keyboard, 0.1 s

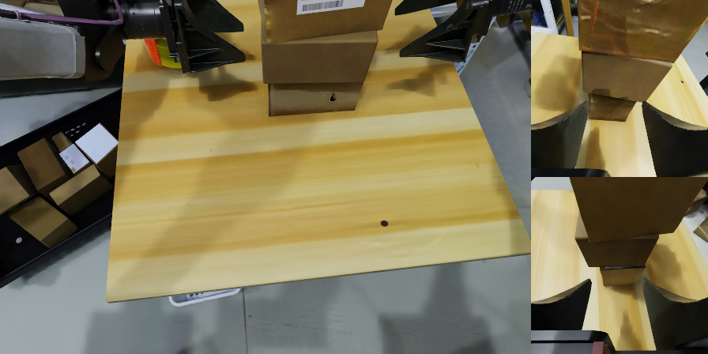R 182 369 406, -96 27 7, 4 -11 99, 69. L -53 390 415, 100 4 6, 6 -16 -98, 69. Camera 528, -2 90 44, 100 3 0

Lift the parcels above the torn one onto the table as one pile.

R> a2 f3 w1 L> d1 x1
